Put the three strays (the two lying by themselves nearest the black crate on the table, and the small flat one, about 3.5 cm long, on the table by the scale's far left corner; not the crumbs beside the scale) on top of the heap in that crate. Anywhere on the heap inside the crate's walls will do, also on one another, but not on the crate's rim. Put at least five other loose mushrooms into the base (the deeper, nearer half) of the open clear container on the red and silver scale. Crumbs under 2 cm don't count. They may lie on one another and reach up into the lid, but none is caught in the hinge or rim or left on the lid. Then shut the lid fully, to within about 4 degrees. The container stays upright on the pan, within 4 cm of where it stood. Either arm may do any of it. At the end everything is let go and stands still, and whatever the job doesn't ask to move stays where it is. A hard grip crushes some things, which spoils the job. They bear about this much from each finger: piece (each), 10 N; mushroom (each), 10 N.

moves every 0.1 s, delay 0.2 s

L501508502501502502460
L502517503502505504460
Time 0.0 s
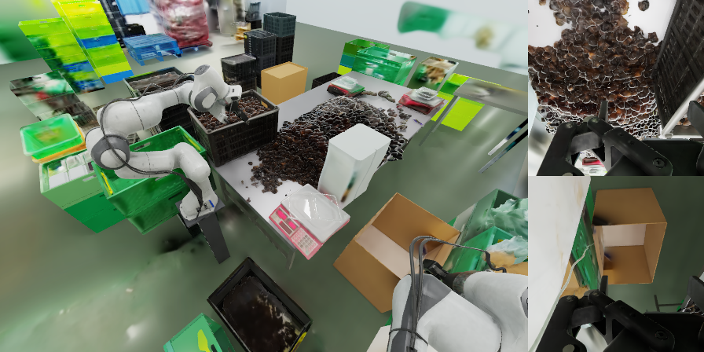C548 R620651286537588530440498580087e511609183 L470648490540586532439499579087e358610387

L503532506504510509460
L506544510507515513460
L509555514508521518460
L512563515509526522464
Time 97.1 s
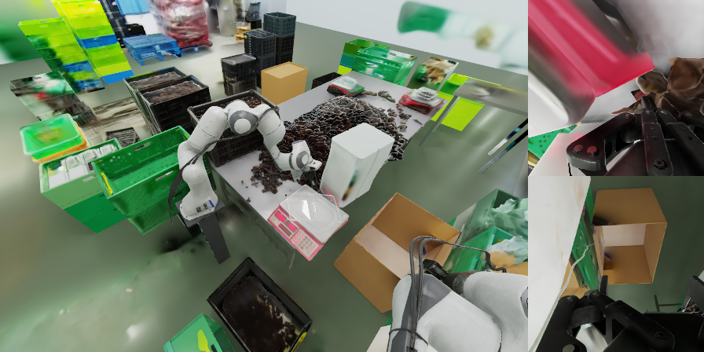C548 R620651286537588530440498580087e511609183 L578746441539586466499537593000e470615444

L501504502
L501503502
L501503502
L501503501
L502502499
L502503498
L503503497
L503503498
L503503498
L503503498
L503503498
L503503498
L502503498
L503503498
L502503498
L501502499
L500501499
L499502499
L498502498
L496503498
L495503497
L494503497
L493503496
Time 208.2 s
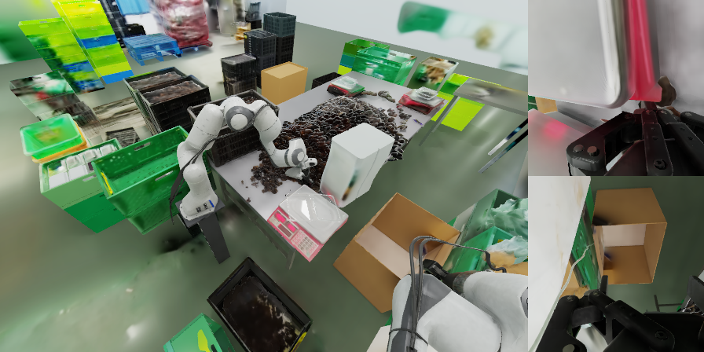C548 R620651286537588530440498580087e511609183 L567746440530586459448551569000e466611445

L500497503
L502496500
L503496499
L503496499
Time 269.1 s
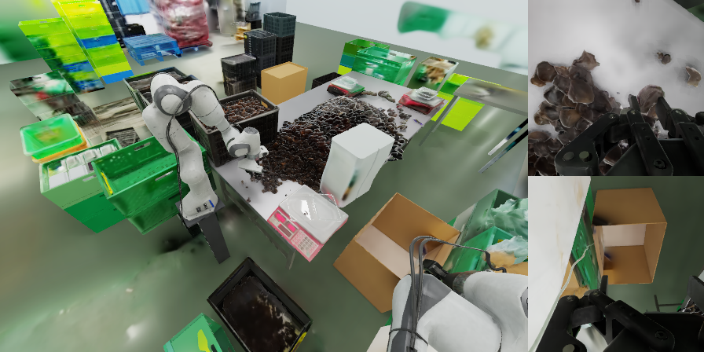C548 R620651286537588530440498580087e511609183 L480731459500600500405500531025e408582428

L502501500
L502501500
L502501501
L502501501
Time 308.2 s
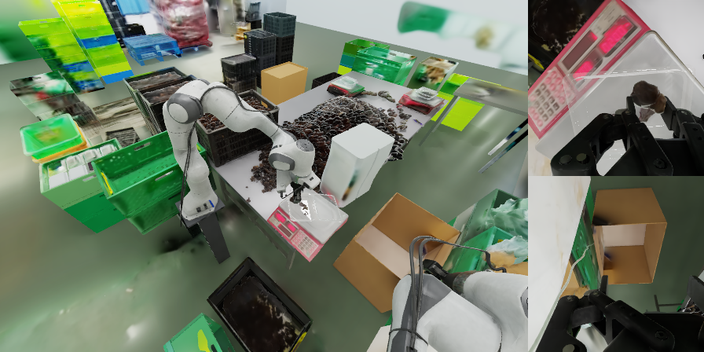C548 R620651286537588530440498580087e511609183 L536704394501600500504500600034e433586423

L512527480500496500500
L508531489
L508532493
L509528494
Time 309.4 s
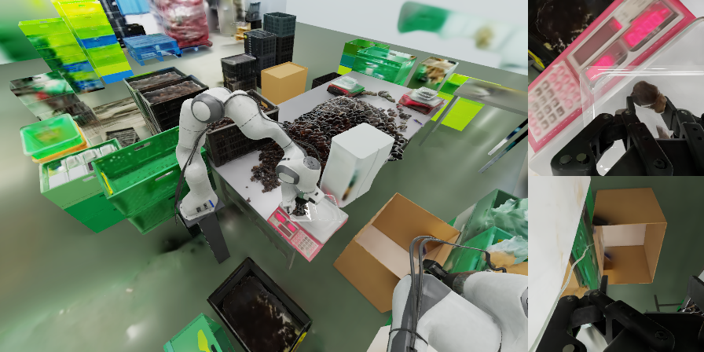C548 R620651286537588530440498580087e511609183 L539719386497600499498501600034e449593430

L507502495500499496500
L504502495500499497500
L502502497
L501502499
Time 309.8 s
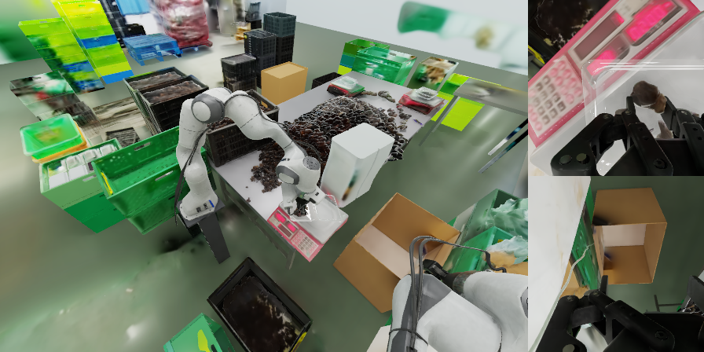C548 R620651286537588530440498580087e511609183 L541719386499600499497501600034e449593430

hold
L499501501
L498500501
L498500501
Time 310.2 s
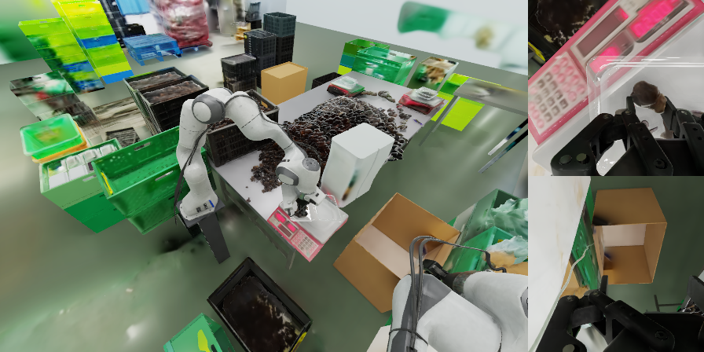C548 R620651286537588530440498580087e511609183 L542719385501600499497501600034e449593430

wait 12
L499498500501500500510
L499499500501500500510
L499499500501500500508
hold
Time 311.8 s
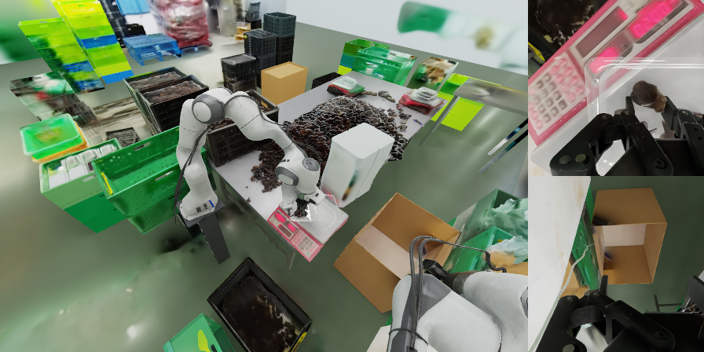C548 R620651286537588530440498580087e511609183 L542719385501600499497501600040e449593430

hold
hold
hold
hold
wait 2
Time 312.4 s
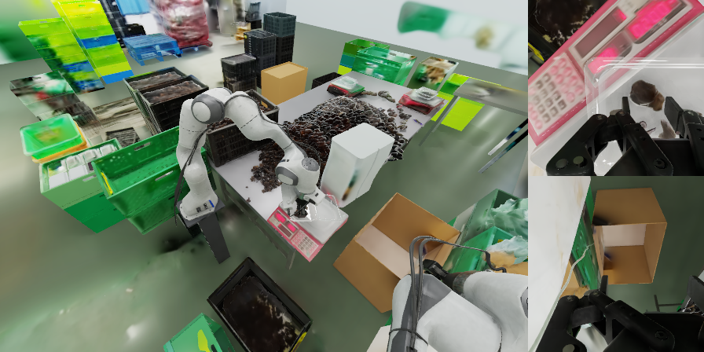C548 R620651286537588530440498580087e511609183 L541719385501600500497500600044e449593429

L500492500
L500483500
L499470501
L498459502
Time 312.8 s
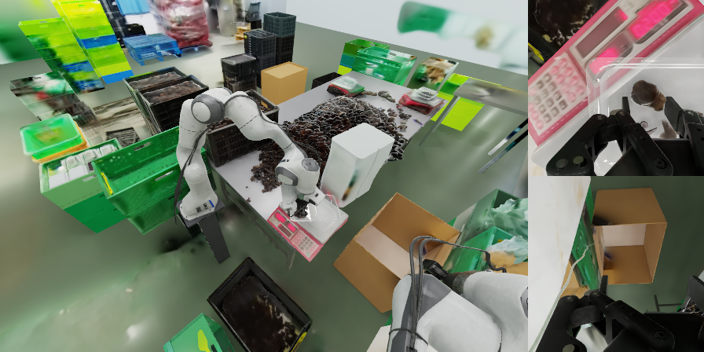C548 R620651286537588530440498580087e511609183 L541719385501600500497500600044e448593429

L492459511
L487463519499499502500
L476476532499497502500
L466488543499494502500
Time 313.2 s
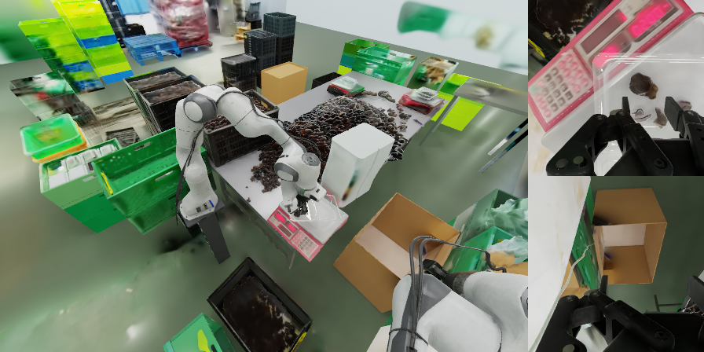C548 R620651286537588530440498580087e511609183 L541711385502600501495500600044e444590427

L455498556499491502500
L448502564500489501500
L446507569500486499500
L446511572501484497500
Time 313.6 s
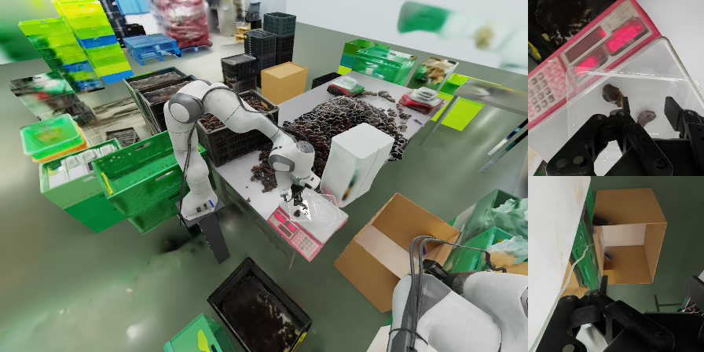C548 R620651286537588530440498580087e511609183 L535706395500600499489501599044e433585423

L446516571501483497500
L447520570501482497500
L448523568500482497500
L450525567500482497500
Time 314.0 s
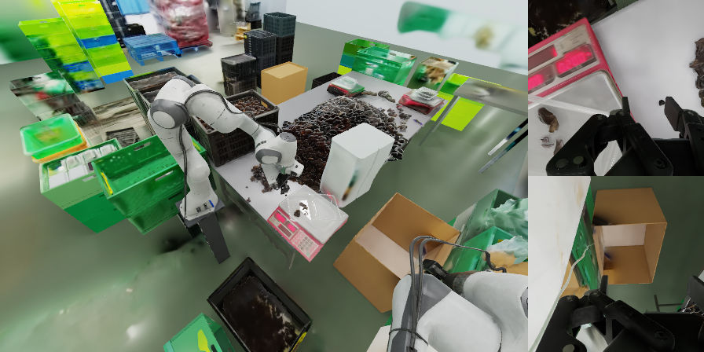C548 R620651286537588530440498580087e511609183 L517710418498600500470500595044e418583414

L451526566500482497500
L451526565500482497500
L453526562499483497500
L455525560499484498500
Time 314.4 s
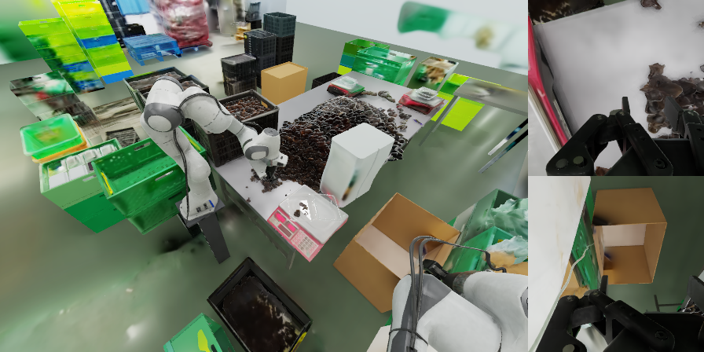C548 R620651286537588530440498580087e511609183 L501718438499600501451499587044e411583411

L460523554499487498500
L465521549499490498500
L472519541499493498500
L478518534499495499500
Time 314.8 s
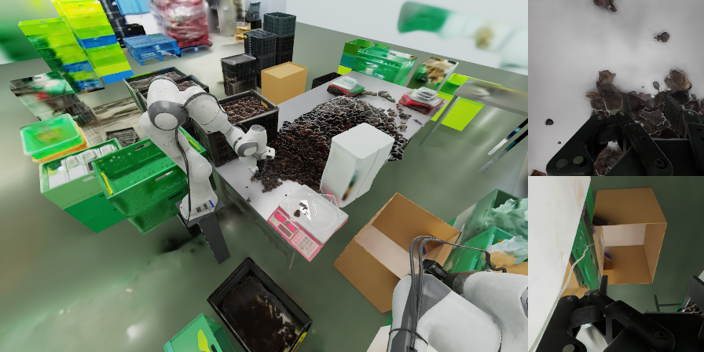C548 R620651286537588530440498580087e511609183 L488724455499600501437499578044e411582413

L485515525498497499500
L491513519
L497510512
L500509507
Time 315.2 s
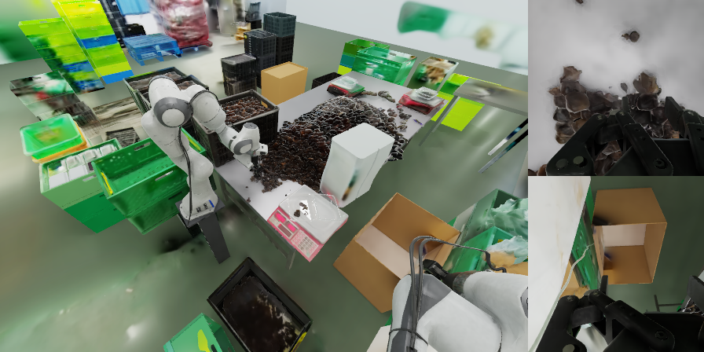C548 R620651286537588530440498580087e511609183 L479728467500600502430499571044e412582415

L502507504
L503506504
L503506504
L503506504
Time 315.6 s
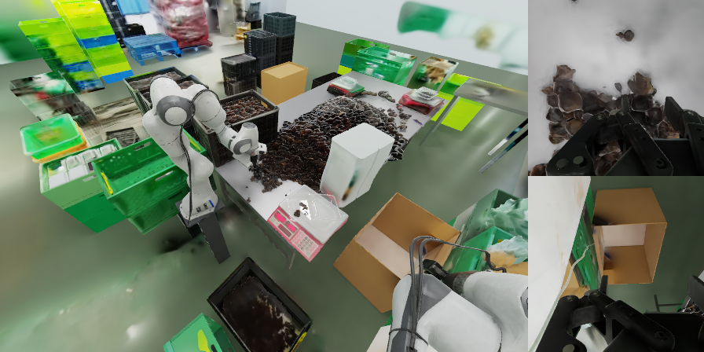C548 R620651286537588530440498580087e511609183 L478729468501600501429500571044e413582417

L502506503
L502504502
L503502502
L504500501
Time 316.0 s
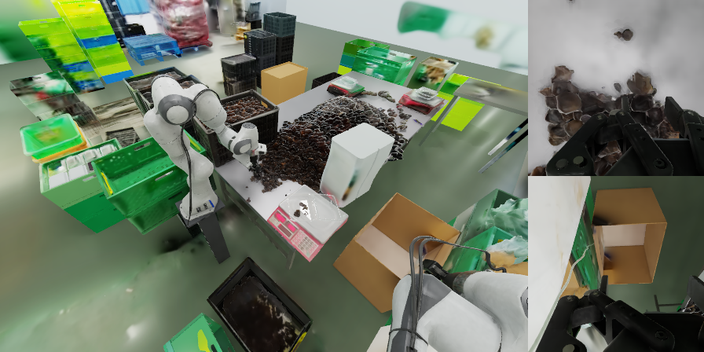C548 R620651286537588530440498580087e511609183 L478730469501600501431500572044e414582418

L504498501
L502498500
hold
hold
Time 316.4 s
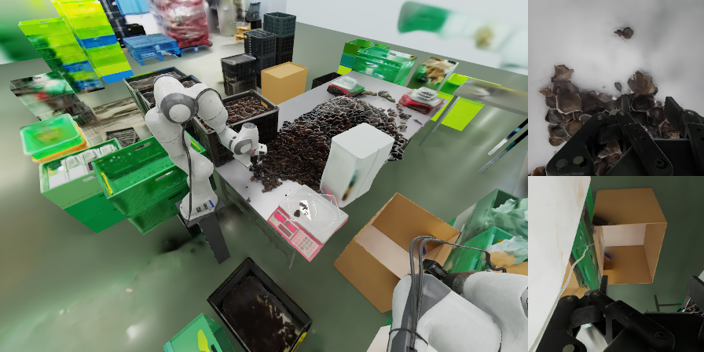C548 R620651286537588530440498580087e511609183 L479731469501600500431501572044e415582420

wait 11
L496507497
L494515495
L492525493
L493534493
L497538495
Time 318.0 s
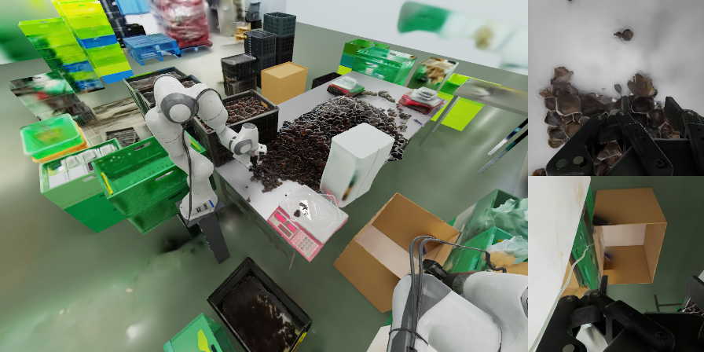C548 R620651286537588530440498580087e511609183 L478731469501600500431501572044e415582420

L501539496
L504535497
L507531497
L508525497
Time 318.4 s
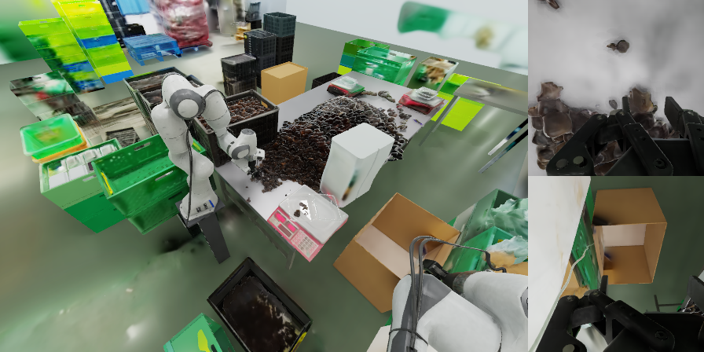C548 R620651286537588530440498580087e511609183 L475739468499600501432499573044e420582427

L509520498500498497500
L510514499500498497500
L510509500499498497500
L511506498499498497500
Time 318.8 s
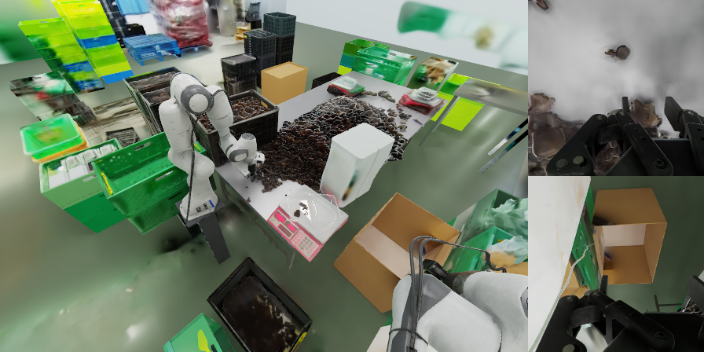C548 R620651286537588530440498580087e511609183 L474745467498600501432498573044e425584436

L512504498499499497500
L511504498500499497500
L511504498500499497500
L509504497
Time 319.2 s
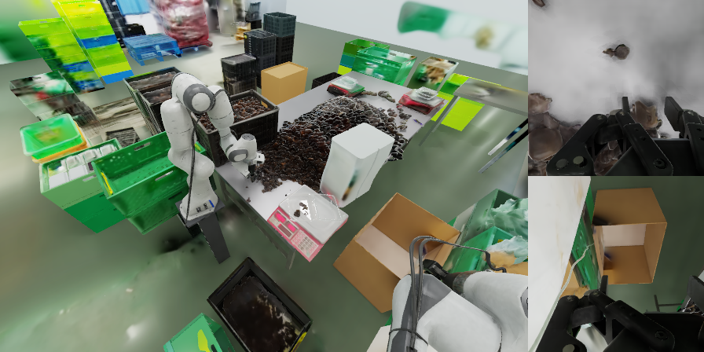C548 R620651286537588530440498580087e511609183 L474747467499600501432498573044e426585439

L506504497
L503503499
hold
hold
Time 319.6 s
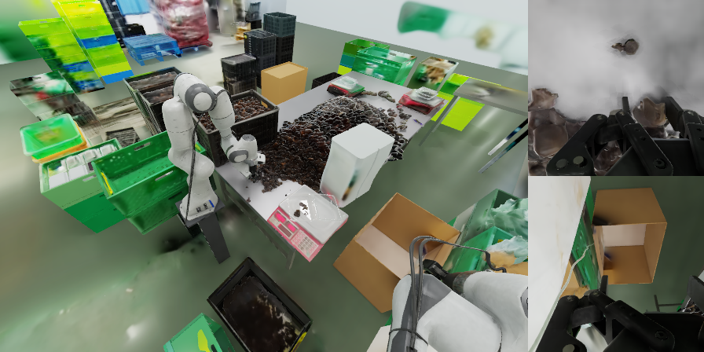C548 R620651286537588530440498580087e511609183 L476747467501600501431500572044e427586440

hold
hold
hold
hold
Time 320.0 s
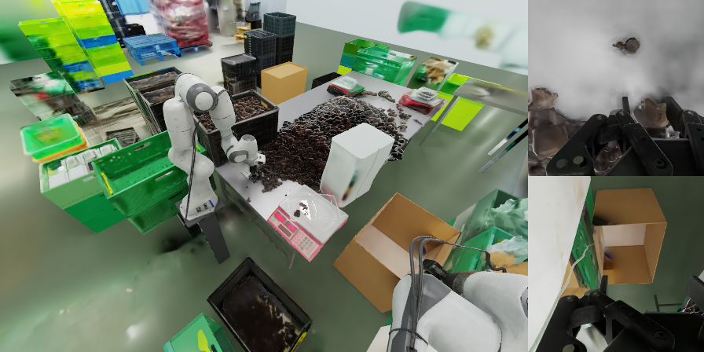C548 R620651286537588530440498580087e511609183 L477748467501600500431501572044e428586441

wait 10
L499499500500500500488
L499499500500500500488
L499499499500500500491
hold
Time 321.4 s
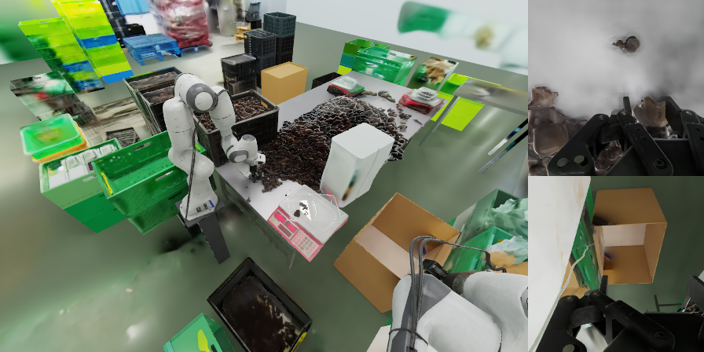C548 R620651286537588530440498580087e511609183 L477748467501600501431500572042e428586441

L498500499
L498500498
L498500498
hold
hold
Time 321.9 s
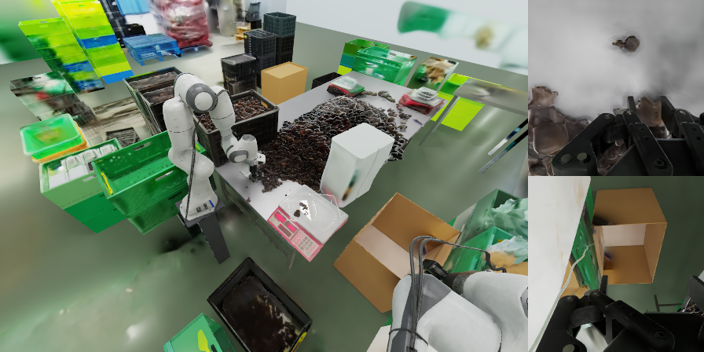C548 R620651286537588530440498580087e511609183 L477748467501600501431500572032e428586441

hold
L500499501
L500497502
L499493501
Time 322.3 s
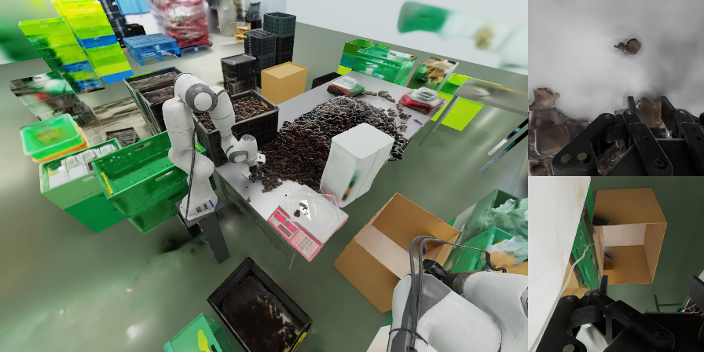C548 R620651286537588530440498580087e511609183 L477747466501600501431500572032e428586440

L499488501
L498479500
L497471500
L497460500
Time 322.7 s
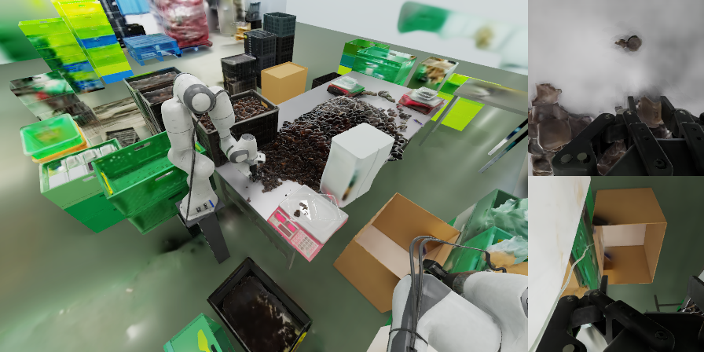C548 R620651286537588530440498580087e511609183 L477746467503600500430501572032e427585439

L497452500
L498461498
L499473498
L498487497
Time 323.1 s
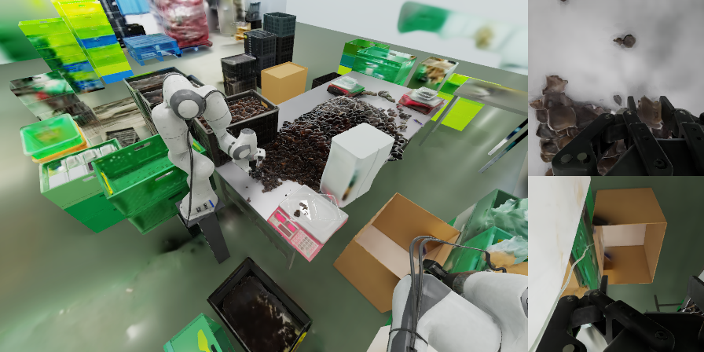C548 R620651286537588530440498580087e511609183 L477737467502600500430501572032e420583425

L498496496
L499500495497500501500
L500501495497500501500
L501500497
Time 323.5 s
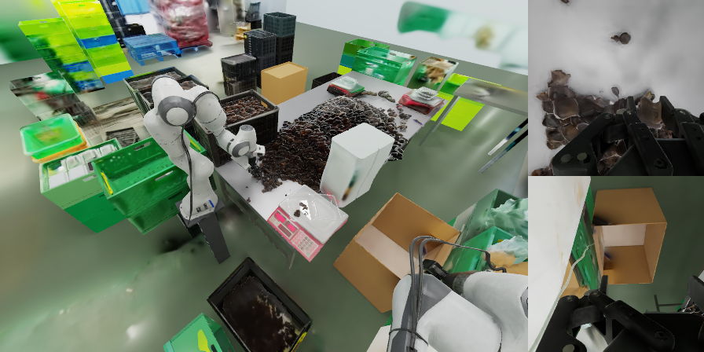C548 R620651286537588530440498580087e511609183 L476731468502600503431499572032e414582417

L502500498
L503500499
L503499500
L503499501
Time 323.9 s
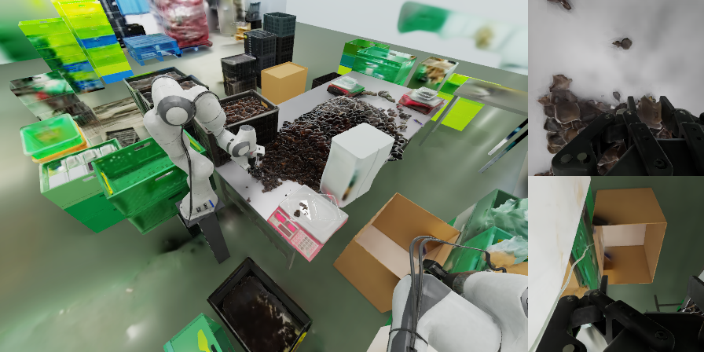C548 R620651286537588530440498580087e511609183 L476732467501600501431500572032e414582417

L503500501
L502500501
hold
hold
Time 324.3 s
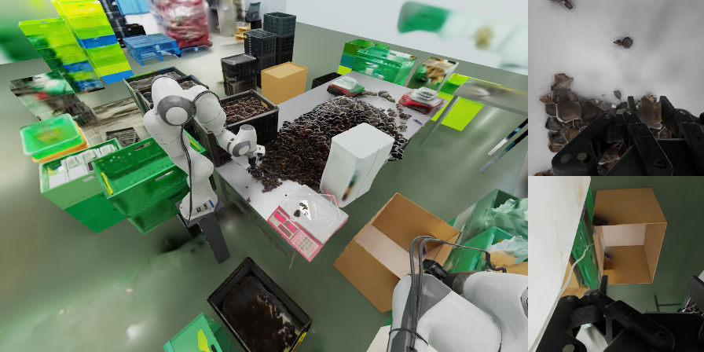C548 R620651286537588530440498580087e511609183 L476731467501600501431501572032e414582417

hold
R499504508499499501460 L506498494500501500500
R498507515499498502460 L511494488500502499500
R495514531498496505460 L522487477500505498500
R494519545497494507460 L529481468500508496500
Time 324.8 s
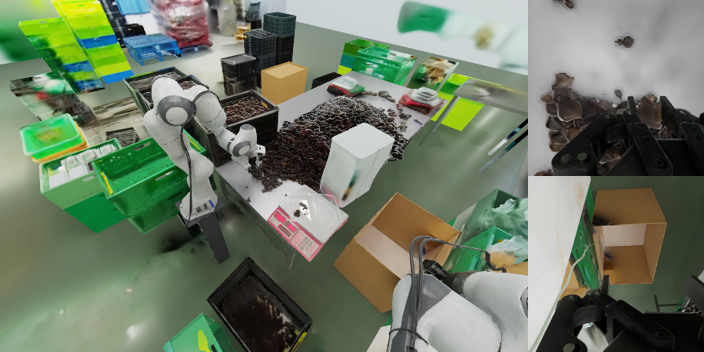C548 R620652286537588530440498580080e512609183 L477731466501600500431501572032e414582417

R492525563496491511460 L538473457502512494500
R492530575495489514460 L544466450503515492500
R491534585494486517460 L548461445504518490500
R492537591494484519463 L549459442505520489500
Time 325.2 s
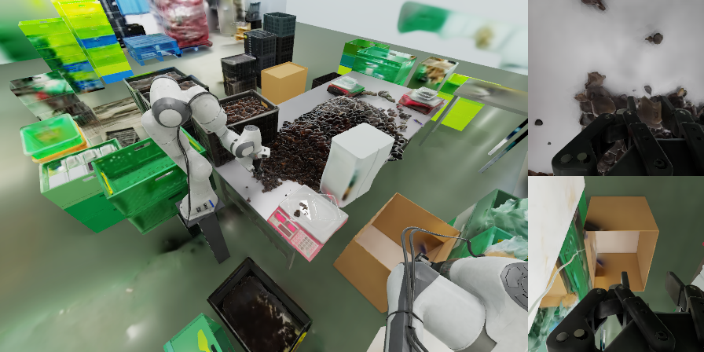C548 R617657296530591529436497576042e519601187 L486727457505600498438505578032e411582415

R492538595494481521472 L549459442505521489500
R493539596494480523481 L549460442506522488500
R494539597496479524491 L549464445506521488500
R494540595497479524500 L549467446506520489500
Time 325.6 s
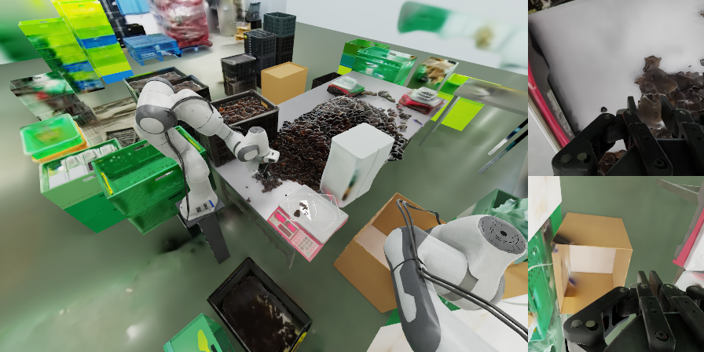C548 R613667318510596527426489566005e539587203 L503716438516599499456508589032e404583409

R494540593498478525500 L548474450506518489500
R493539592498478525500 L549480452507517489500
R493537592500479525500 L547489456507515490500
R492536592501480524500 L547496457506514491500
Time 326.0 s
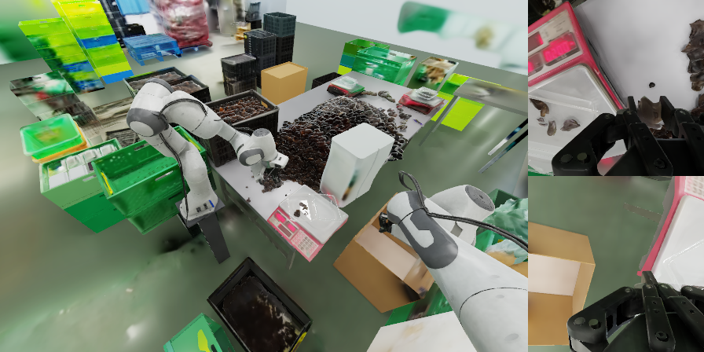C548 R610679343484596524418474551000e562583228 L516706421526597499476508597032e402583407

R493536589502482522500 L545501460505511492500
R492535586503483521500 L545504463504509493500
R491533581503485519500 L542506466502506494500
R491531576504487517500 L539508468501505494500
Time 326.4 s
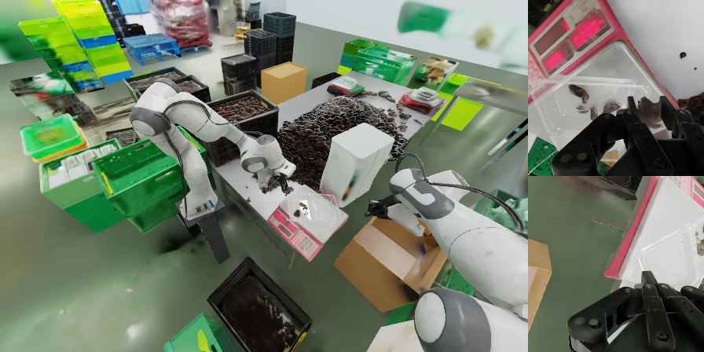C548 R607688363462590520417457537000e579590250 L526703409533595500491503600032e406583407

R490532567504489515500 L531516474500503495500
R489533558504491513500 L524525480498501496500
R488535543503493510500 L516530486497500497500
R487535531502495507500 L511531488495499498500
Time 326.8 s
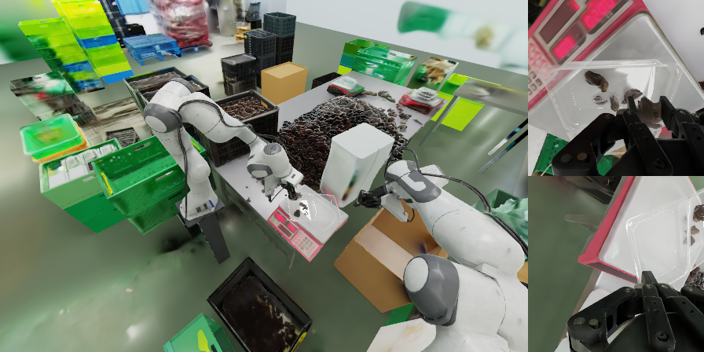C548 R604700385445582516422442524000e593608270 L536705400536593504499497600032e418583412

R487533519501497505500 L509527487493499498500
R486530512501498503500 L507524484492500498500
R486524508 L506519483492500498500
R486520507 L503515483493500498500
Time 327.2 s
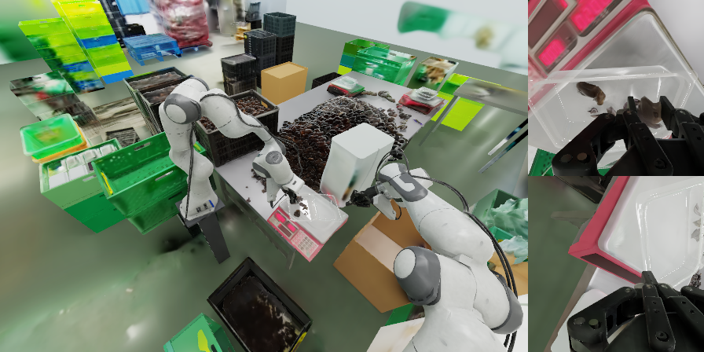C548 R601711392439578514425437520000e597619278 L539714401537593506498494600032e429585423

R488515506 L502509483494501498500
R488512505 L502503483495501498500
R491509503 L502500484496501498500
R494506502 L502498486496501497500
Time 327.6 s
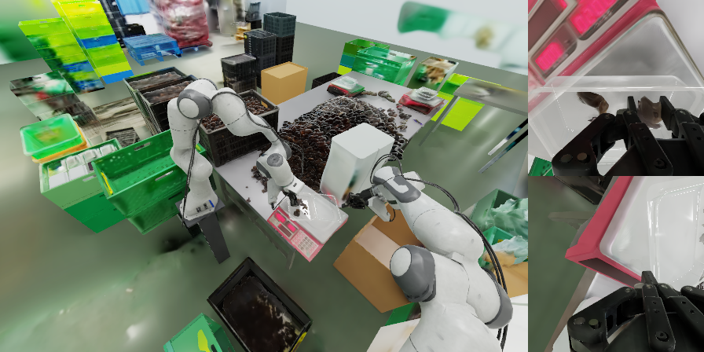C548 R598716394438577514425437519000e597622280 L539719401536593504497497600032e436587430

R495505502 L501498487497501497500
R496504502 L500498487497501497500
R496504502 L500499489497500498500
R496504502 L499500492
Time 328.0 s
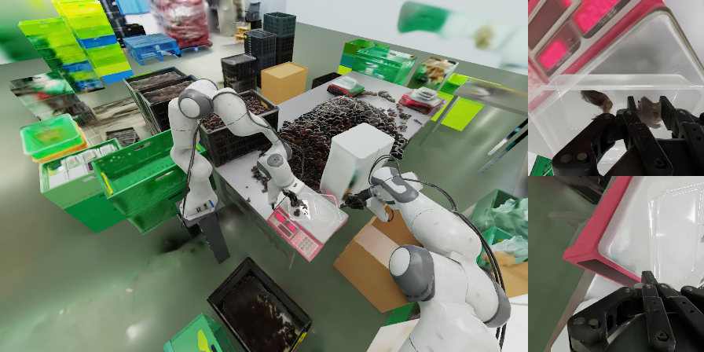C548 R597717394438577514425437519000e597622280 L540718400537593503498498600032e436587431

R496504501 L499501497
R497502501
hold
hold
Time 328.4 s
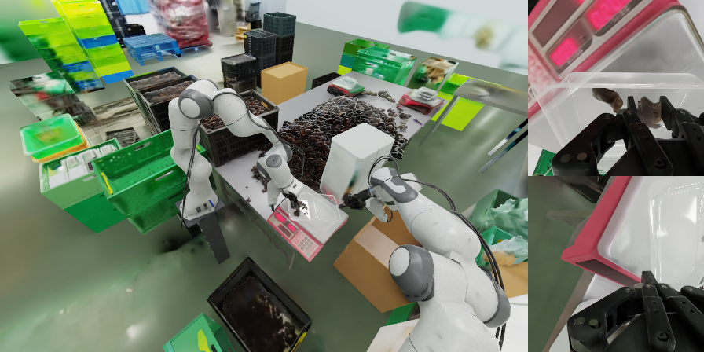C548 R597718394438577515425436519000e597622281 L540718397539592501498500600032e436587431

hold
hold
hold
R499503500 L499500500500500500508
R497506500 L499500500500500500508
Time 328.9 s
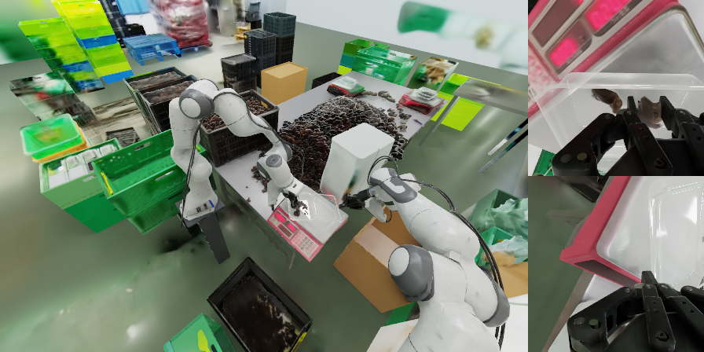C548 R596718394438577515425436519000e596622281 L540718397539592500498501600032e437587431

R497506500 L499500500500500500506
R496508500 L499503500
R496509500 L499506500
R497508500 L499507500
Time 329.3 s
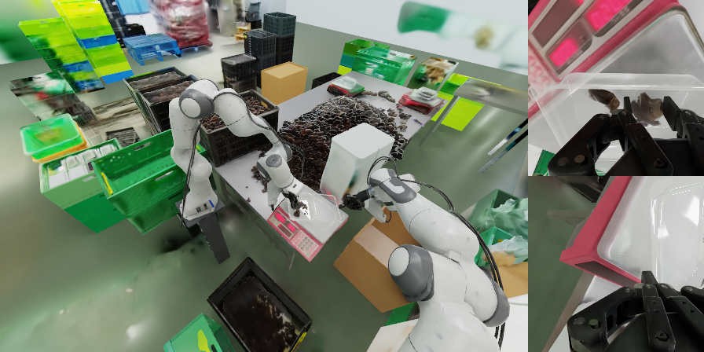C548 R596719394438577515425436519000e596622281 L540718397539592500498501600041e437587431

R497509500 L500509499
R498509500 L501509499
R498510500 L502508499
R498510500 L503507499
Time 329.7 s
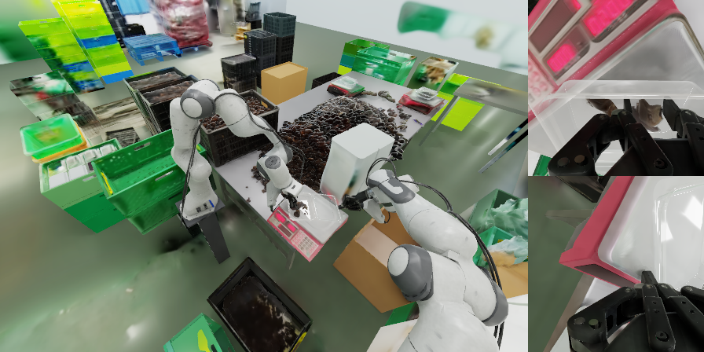C548 R595721394438577515425436519000e596623281 L539720397539592501498500600041e438588431

R498510500 L502507499
R499510500 L502507499
R499510500 L502507499
R499510499 L502507499
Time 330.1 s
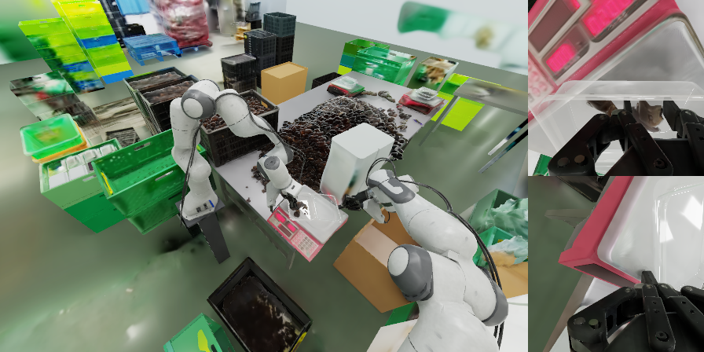C548 R595721394438577515425436519000e596623281 L539720397540592501498500600041e438588431

R499510499 L502507499
R499510499 L502507499
R499510499 L502507499
R494505499 L501507499
R489500499 L501507499
R485499499 L501507499
R484499498 L501507499
R486499496 L501507499
R488499495 L501507499
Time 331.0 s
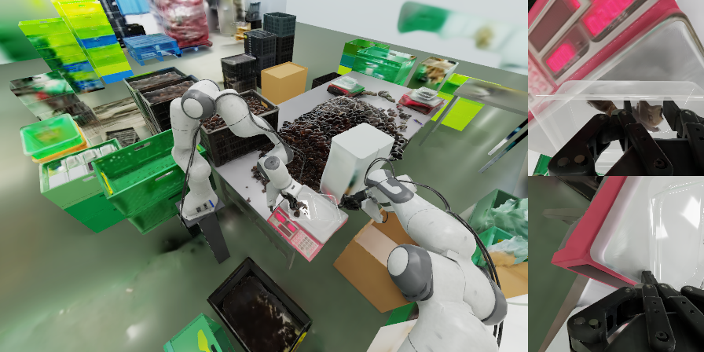C548 R593721395437576516426436518000e596622281 L540720397540592501498500600041e438588431

R488498494 L501507499
R488496494 L501507499
R489491494 L501507499
R489485494 L501507499
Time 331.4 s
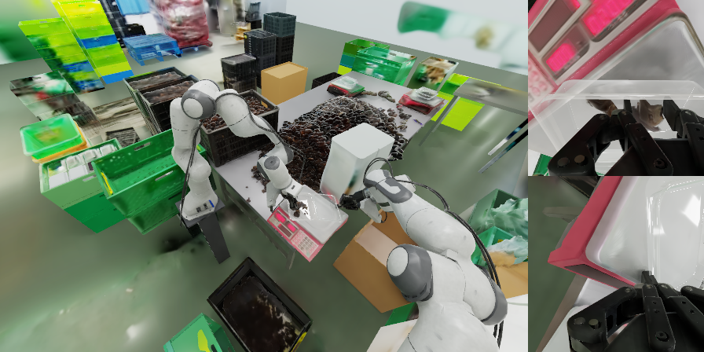C548 R592721396438577517425436518000e595622281 L540720397540592501498500600041e438588431

R490474495 L501507499
R492463495 L501507499
R489452494498500503500 L501507499
R486446493498500505500 L501507499
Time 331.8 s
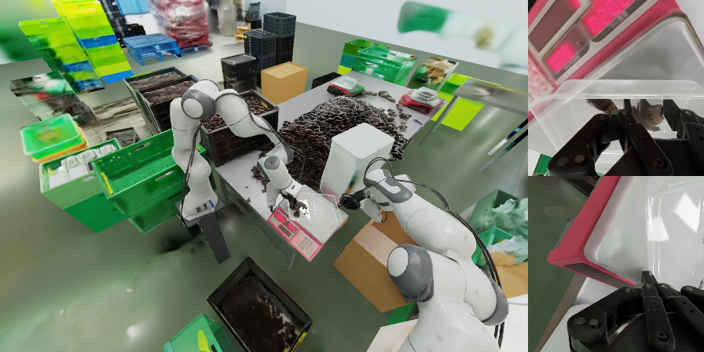C548 R592719396439577517425436517000e595621280 L540720397540592501498500600041e438588431

R483445492498500508500 L501507499
R484448491498500510500 L501507499
R498461490499500511500 L501507499
R511473491499500512500 L501507499
